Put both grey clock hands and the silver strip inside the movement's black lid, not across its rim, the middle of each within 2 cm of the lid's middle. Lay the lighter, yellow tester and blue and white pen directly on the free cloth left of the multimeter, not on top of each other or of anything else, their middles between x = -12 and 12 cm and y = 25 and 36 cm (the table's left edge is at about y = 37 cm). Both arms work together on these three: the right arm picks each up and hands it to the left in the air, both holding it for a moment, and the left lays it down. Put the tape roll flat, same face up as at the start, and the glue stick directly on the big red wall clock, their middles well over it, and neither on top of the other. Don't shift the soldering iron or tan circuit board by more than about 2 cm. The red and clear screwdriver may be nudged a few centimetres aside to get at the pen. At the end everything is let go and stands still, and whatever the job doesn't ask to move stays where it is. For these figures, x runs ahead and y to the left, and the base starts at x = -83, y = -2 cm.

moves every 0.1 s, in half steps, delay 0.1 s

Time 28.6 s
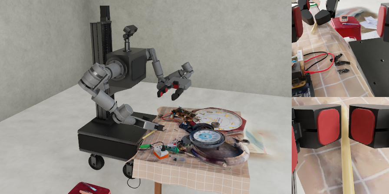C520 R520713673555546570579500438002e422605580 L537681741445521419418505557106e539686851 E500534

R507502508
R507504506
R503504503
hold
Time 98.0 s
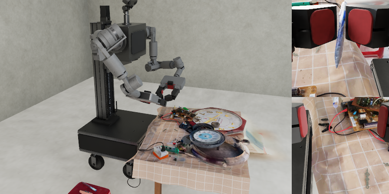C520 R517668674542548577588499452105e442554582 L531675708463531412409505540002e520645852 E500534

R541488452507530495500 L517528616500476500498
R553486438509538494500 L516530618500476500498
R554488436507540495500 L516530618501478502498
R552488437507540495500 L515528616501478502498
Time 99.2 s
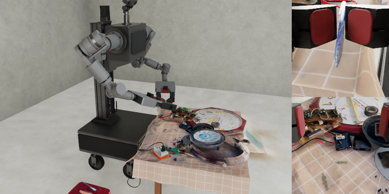C520 R534664654574538555559501419106e421562580 L539706761497532405400504505002e483637880 E500534

L500536496
L501526497
L501512502500500500540
L500498504500500500540
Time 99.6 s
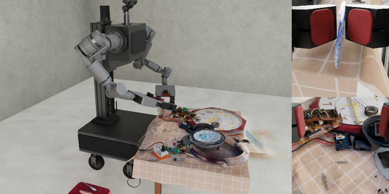C520 R534664654574538555559501419106e421562580 L539713760497532405400504505009e486640877 E500534

L499484509498500501530
L499476513
L499464515
L499454515500500500510
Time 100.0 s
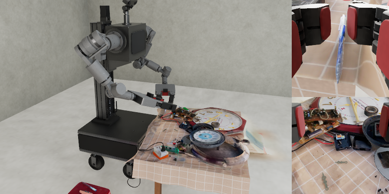C520 R534664654574538555559501419106e421562580 L539709761497530405400504505044e485639878 E500534

L499438513502500499534e470484516
L498428511500500500535e468482517
L497440510500500500533
L498448505500500500525
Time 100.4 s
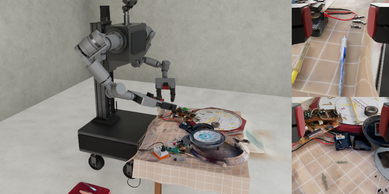C520 R534664654574538555559501419106e421562580 L540696763497530405400505504085e480636882 E500534

L509454501496510501507
L518454495491522504500
L532434490484532504500
L542420486482540503500
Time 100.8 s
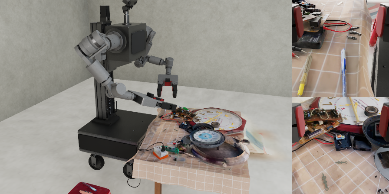C520 R534664655574538555559501419106e422562580 L541687764490528404401503512106e488635885 E500534

L544412485480542503500
L548414486480540503500
L534430489484534502500
L527450492489524500500
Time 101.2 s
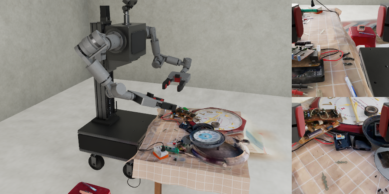C520 R534664654574538555559501419106e421562580 L550668761458512410409503542106e531633877 E500534

L515472494494512500500
L502492499
hold
hold
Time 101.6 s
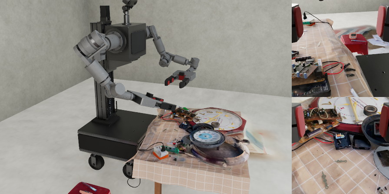C520 R534664654575538554558501419106e420562580 L553662759451508413413505550106e545629869 E500534

hold
B499496500
B498492500
B497489500
B496486500
B495485500
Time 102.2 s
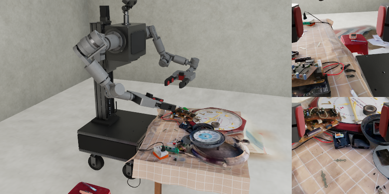C520 R533664653575538554558501419106e420562579 L552662758451508413413505550106e545629868 E500534

B496489500
B496492500
hold
hold
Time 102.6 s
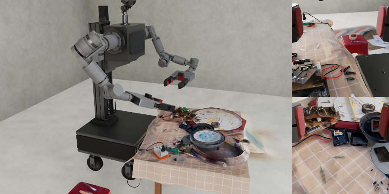C520 R531664650575538554558501419106e418562576 L551662756451508413413505550106e543629865 E500534

hold
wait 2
R498514501e500514500 L500516500e495516504
R500528500e500528500 L500528500e495530504
R503534501e500536500 L500536500e496534501
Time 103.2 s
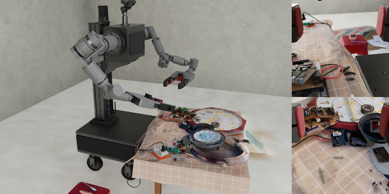C520 R532665650575538554558501419106e418563576 L550664755450508414414505550106e543631865 E500534

R500536500e500536500 L500536500e496534500
R497536499e500536500 L500534500e496534501
R500536500e500536500 L500534500e496534501
R500536500e502536499 L499536498e496534501
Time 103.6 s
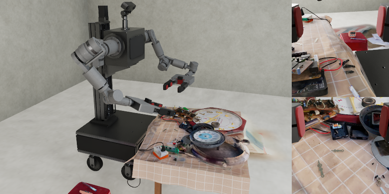C520 R531673650575538554558501419106e418570576 L550671755450508414414505550106e542638865 E500534

R500534500e500536500 L499536498e496534501
R500534500e500536500 L500534500e496534500
R500536500e500536500 L500534500e497534499
R500536500e500536500 L500536500e498534501
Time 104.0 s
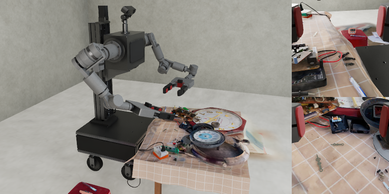C520 R531679650575538554558501419106e418576576 L549678755450508414414505550106e542644865 E500534

R498536501e500536500 L500536500e498534501
R498524501e500524500 L500522500e498522501
R500512500e500512500 L500510500e498510501
R500506500e502506499 L502506499e496506501
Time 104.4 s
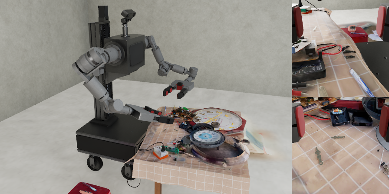C520 R531685650575539554558501419106e418583576 L549684755450508414414505550106e542650865 E500534

R500504500e500506500 L502506499e497508503
R500504500e500506500 L500504500e496510506
R500506500e500506500 L500504500e494512507
R500506500e502508499 L500506500e496508501
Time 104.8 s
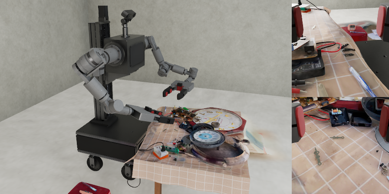C520 R531685650575538554558501419106e418584576 L549685755450508414414505551106e542651865 E500534

R500504500e500506500 L500506500e496504501
R501506502e500506500 L500506500e497506503
R500506500e500506500 L500504500e495508504
R500506500e500506500 L502504499e496510506
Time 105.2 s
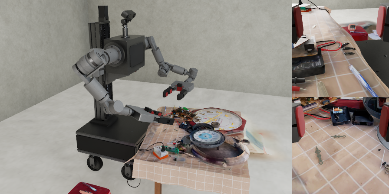C520 R531687650575538554558502419106e418585576 L549686756450508414414504550106e542652865 E500534

R500506500e500506500 L502506499e496512506
R502504499e500508500 L500506500e496508501
R500506500e500506500 L500504500e496504501
R498506501e502506499 L500506500e496506501
